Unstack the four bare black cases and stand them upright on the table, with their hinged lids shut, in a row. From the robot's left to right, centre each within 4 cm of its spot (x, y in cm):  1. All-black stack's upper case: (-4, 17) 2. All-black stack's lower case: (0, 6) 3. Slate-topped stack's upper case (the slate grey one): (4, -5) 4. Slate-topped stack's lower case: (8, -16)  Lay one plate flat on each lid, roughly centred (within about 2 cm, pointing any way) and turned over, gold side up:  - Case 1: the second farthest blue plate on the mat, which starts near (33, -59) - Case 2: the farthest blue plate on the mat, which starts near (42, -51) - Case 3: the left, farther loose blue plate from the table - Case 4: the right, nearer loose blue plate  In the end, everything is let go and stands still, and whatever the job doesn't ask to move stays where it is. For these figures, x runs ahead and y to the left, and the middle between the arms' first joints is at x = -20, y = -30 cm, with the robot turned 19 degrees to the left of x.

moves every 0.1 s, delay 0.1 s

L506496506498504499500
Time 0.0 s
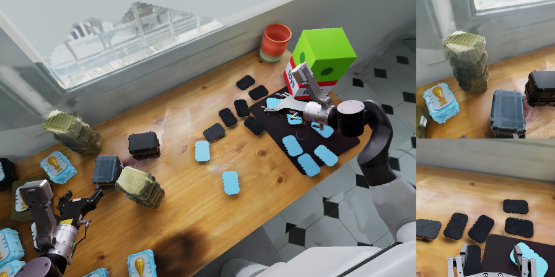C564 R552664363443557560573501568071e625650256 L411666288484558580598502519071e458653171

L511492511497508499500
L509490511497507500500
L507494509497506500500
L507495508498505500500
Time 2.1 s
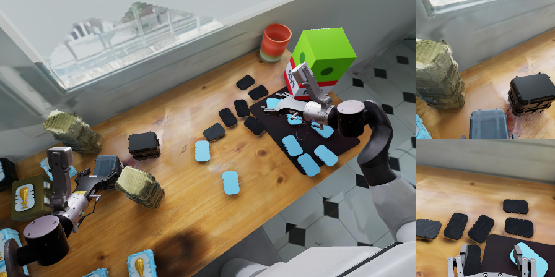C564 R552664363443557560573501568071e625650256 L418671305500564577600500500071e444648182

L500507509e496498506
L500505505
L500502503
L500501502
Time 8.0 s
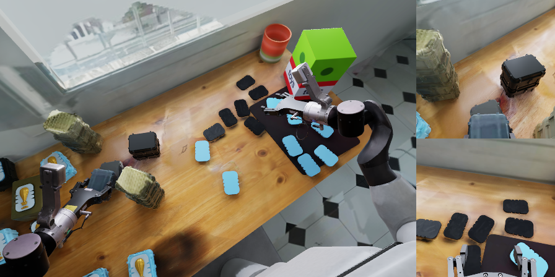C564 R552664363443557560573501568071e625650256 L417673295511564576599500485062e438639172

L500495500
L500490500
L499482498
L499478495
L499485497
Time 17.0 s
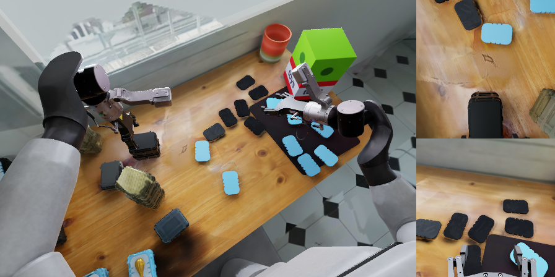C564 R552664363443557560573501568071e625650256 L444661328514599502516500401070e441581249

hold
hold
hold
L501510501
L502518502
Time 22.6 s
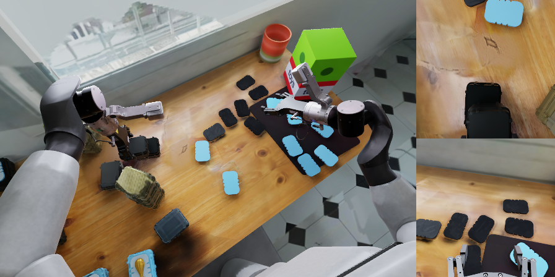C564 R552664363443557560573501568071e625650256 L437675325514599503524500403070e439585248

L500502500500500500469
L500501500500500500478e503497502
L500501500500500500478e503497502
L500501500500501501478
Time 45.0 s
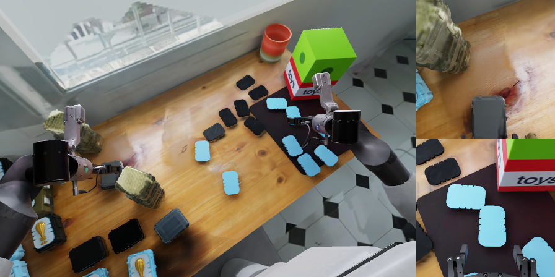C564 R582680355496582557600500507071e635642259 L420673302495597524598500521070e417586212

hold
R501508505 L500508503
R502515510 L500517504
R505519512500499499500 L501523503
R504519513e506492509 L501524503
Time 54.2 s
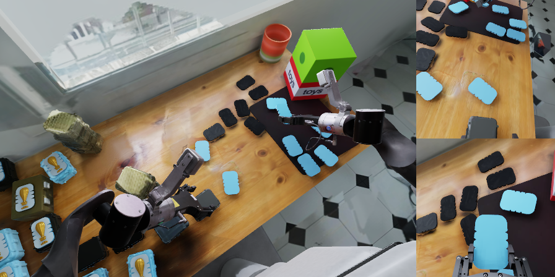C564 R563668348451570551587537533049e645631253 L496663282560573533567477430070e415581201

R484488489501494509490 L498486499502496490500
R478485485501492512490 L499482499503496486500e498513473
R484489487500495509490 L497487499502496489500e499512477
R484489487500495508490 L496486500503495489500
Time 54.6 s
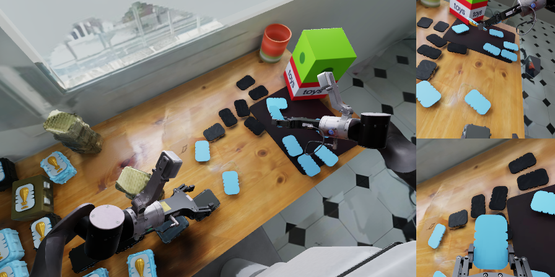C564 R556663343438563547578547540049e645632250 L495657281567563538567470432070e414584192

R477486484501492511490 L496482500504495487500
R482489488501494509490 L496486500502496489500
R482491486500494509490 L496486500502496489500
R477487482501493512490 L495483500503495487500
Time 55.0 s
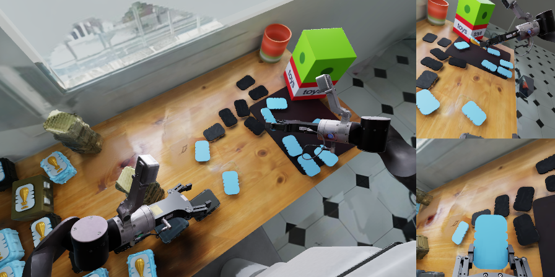C564 R548658337425553541567557548049e645633247 L494651282574549545565462435070e415587185

R481490485500494510490 L494487500502495490500
R481492485500494509490 L494488500502496490500
R477489482501493511490 L495485501503496487500
R480490484500494510490 L494488501502495489500
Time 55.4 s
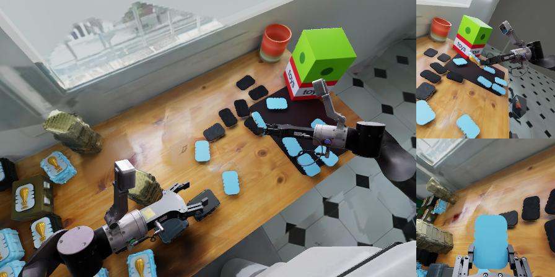C564 R539653330414539533551566555049e644634246 L492644282578534552562454437070e415589179

R480490483500495510490 L494489501502496489500
R477488481501494511490 L494486502503496488500
R478489481501494510490 L493489502502496489500
R478487482501494510490 L494489502502496489500
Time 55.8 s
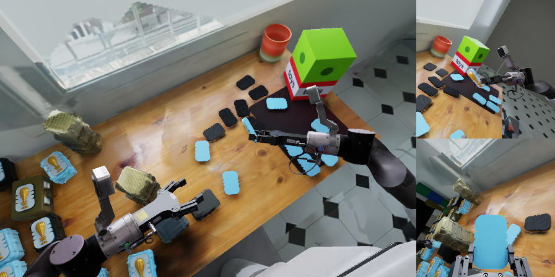C564 R529648321406524524533573559049e642636245 L490638283579517558557446439070e416590176

R476485479500493511490 L494488503502496489500
R477486480500494510490 L495489503502496489500
R477485481501494510490 L495489504503496489500
R476483479501494511490 L496490504503496488500
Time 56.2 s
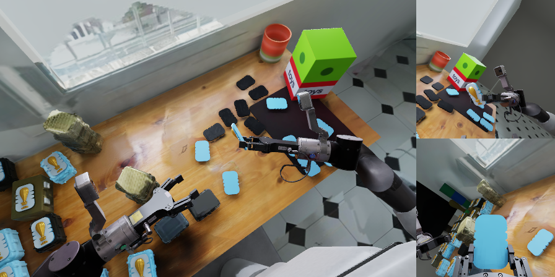C564 R519642313401509515516577562049e639640245 L487632284577502564552439440070e416592176

R476483480501494511490 L497490505503496489500
R476483480501493511490 L497491505502497489500
R475483480501493511490 L497490505503497488500
R475483481501494511490e480517502 L498490506503497489500e499510507
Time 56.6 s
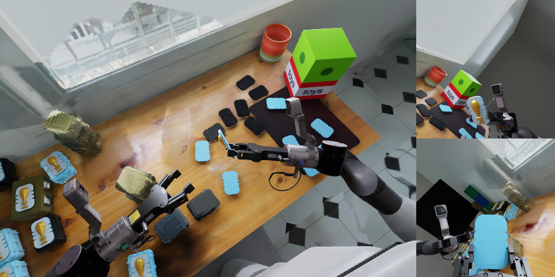C564 R509634304400492505497577564049e634644247 L485628287572486568544434440070e416593179

R476482482501494511490e478517502 L499491506503497489500e499511507
R478483484500495510490 L499491506503497489500
R481487487500496508490 L501494505502498492500
R485490490501496507490 L501494505502498494500
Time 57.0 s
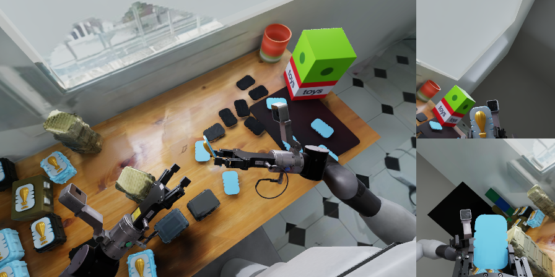C564 R501629297402480498483576563049e627649248 L484624289566474571538431439070e415596181

R490493494501498504490 L500496503501499496500
R491495497500498503490 L501497502501500496500
R491495496500498503490 L501496503502499496500
R491496497501498503490 L502497503501499496500
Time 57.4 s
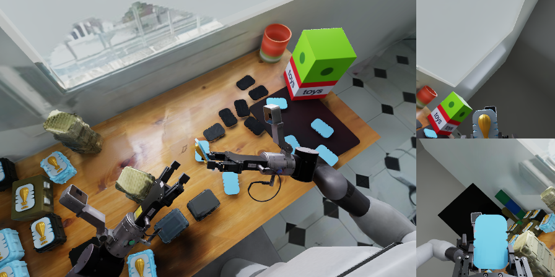C564 R497625294404473494475574563049e623652249 L484623290562468572535429438070e415598184

R493496498501499503490 L502498503501500497500
R494497499500499502490 L502497502501500497500
R494497498500498502490 L501497503501499497500
R494497498501498503490 L502497502501499497500
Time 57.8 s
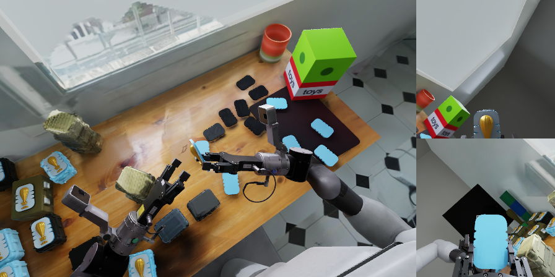C564 R494624293405469492471573562049e620654250 L484622291560465572533428438070e415599186

R494497498 L502497501
R496499499 L502498501
L502498500
L502498500
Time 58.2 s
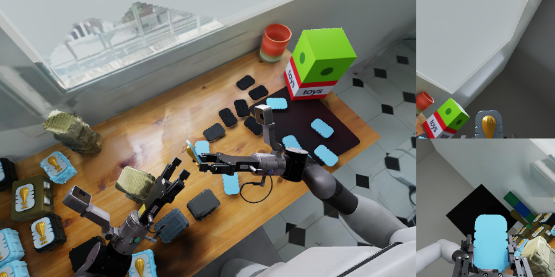C564 R493623292406468490469572562049e618654251 L485622292559464573532428438070e415599187

L501498500
L501498500
L501498500
L501498500
L501498500
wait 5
L505497507
L508495512500500499500
L508494512
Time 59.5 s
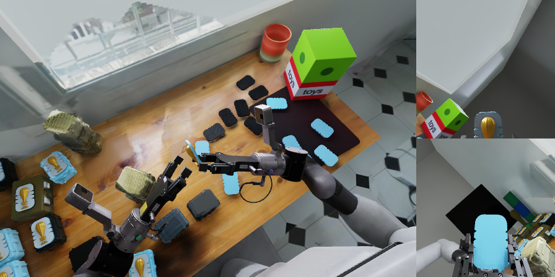C564 R493623293406468491469572563049e618654251 L486621293559464572531428438070e415600188

L506496510
L503497507
L502498505
L502498506
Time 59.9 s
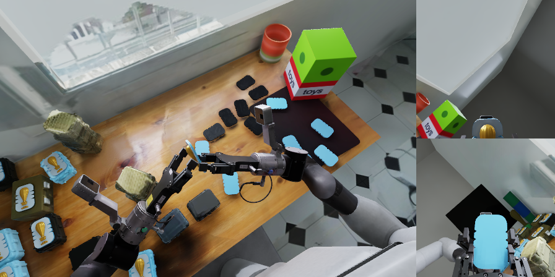C564 R493623293406468491469572563049e618654251 L489619297559463572531428438070e415600192

L503498506
L503498506
L503498506
L502498506
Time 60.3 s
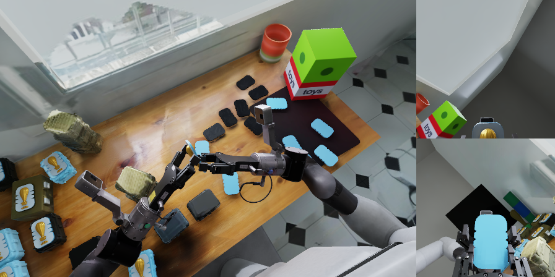C564 R493623293406468491469572563049e618654251 L491618299559463572531428438070e415601194

L500499503501500500460
L499500502500499500460
L498501502500499500470
L499501500500500500480
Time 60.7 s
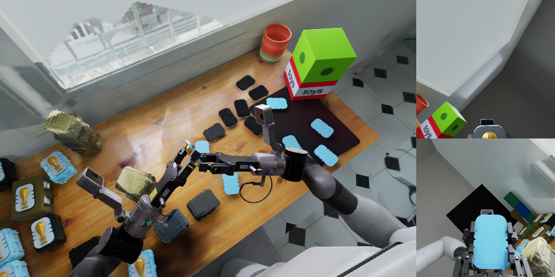C564 R493623292406467490469571563049e618655251 L491617299559463572531428438049e415601195

L499501500500500500480
L499501500500500500480
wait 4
R500500501500500500522
R500500501500500500522
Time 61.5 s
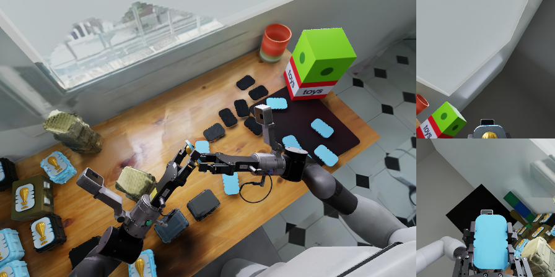C564 R493623293406468490469572563052e618655251 L491618299559463572530428438049e415601195

R500499500500500500517
R501498499
R501497499
R501497499
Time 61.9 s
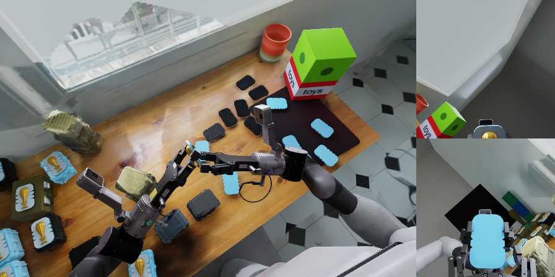C564 R493624293406468491470572563069e620654252 L491618299559463572530428438049e415600193

R500497498
R500497498
R500497498
R511501499 L493504493500501503490
R522505501501499499500 L487508485499502506490
R526512510504498493500 L478511480498503511490
R526514515506496487500 L475512477498504514490
R518509513505497490500 L479507484499503511490
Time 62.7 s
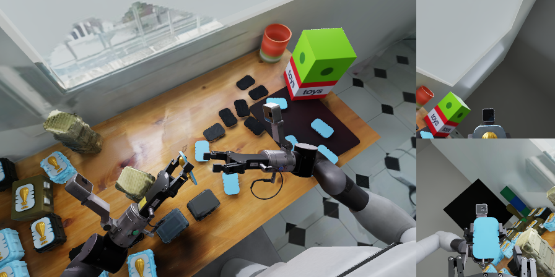C564 R500627295404475487473572564069e625650253 L486622293566472569536430438049e415597186

R517509516506497490500 L479508484499503511490
R521513520507496487500 L477511480499505514490
R517509519507497490500 L478508485499503511490
R516508518506497491500 L479507486499503511490
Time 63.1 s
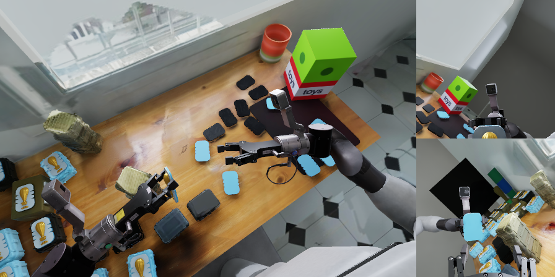C564 R509633303402494481482570570069e633643263 L476626285575487565544437436049e417593175

R520513521507496488500 L477511481499505514490
R517510520506497490500 L478507486499503512490
R516509521506497489500 L479507486499503511490
R519513523507496487500 L477510482499505514490
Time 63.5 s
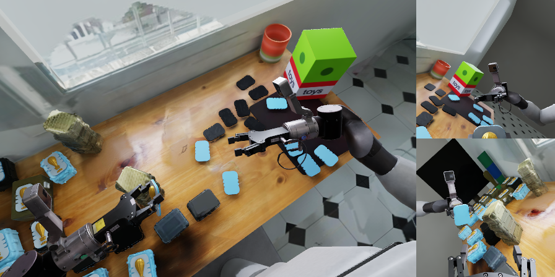C564 R516638310404512476489566574069e636635271 L469631277580503559550444434049e419592168

R516510520507497490500 L478509487499503511490
R515510520506497490500 L479508488500503511490
R518512523506495488500 L477513483499504514490
R516509522506496490500 L478509487499503511490
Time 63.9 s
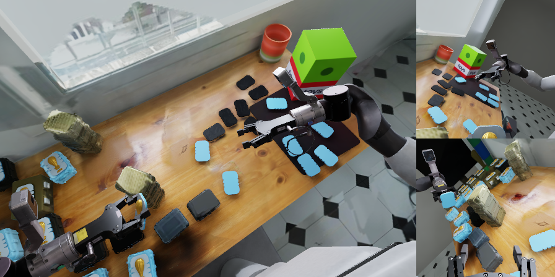C564 R522643318408528473495561579069e638629278 L461636272582517555555452432049e420591165

R515509523506497490500 L479510488499503511490
R517512525507496487500 L477515486499505514490
R514508523506497490500 L479512489499504511490
R513507523506497490500 L479513490499504511490
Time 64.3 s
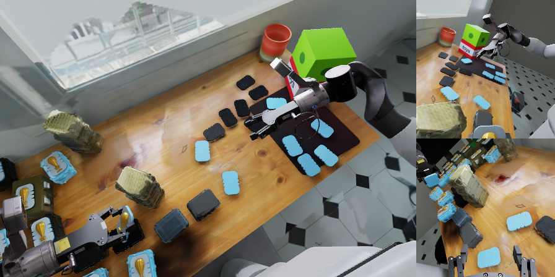C564 R530649328416546472501553585069e637621287 L451642265580534549559462429049e421591162

R516512526507496488500 L477518488498505514490
R513507523506497490500 L480514491499504511490
R513507523506497490500e494482517 L481514492499504511490
R515511526507496488500e491481519 L479520489498505514490
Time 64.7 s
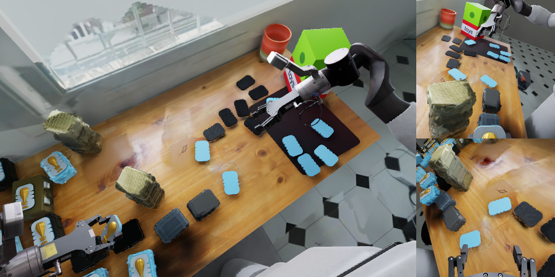C564 R536654337427562472504546589069e634616294 L442650261575550543561471427049e421591163

R513508523506497490500 L483515492499505511490
R512507522505497490500 L483515493499505511490
R515512525506496488500 L480521491498506514490
R510507521506497491500e491484513 L484516492498505510490
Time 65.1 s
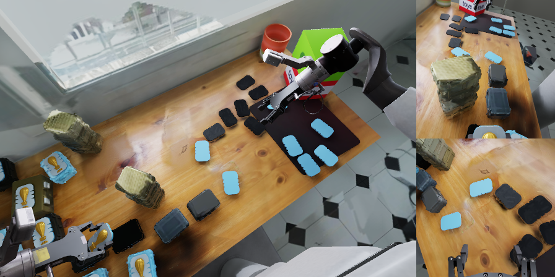C564 R543660348441576475508536593069e630611300 L434659256567565536560481423049e420591164

R510507521506497491500e491482513 L485516493499505510490
R517512526507496487500 L481522491498506514490
R512508520505497490500 L485518493498504511490
R511508520505497490500 L486518493498504511490
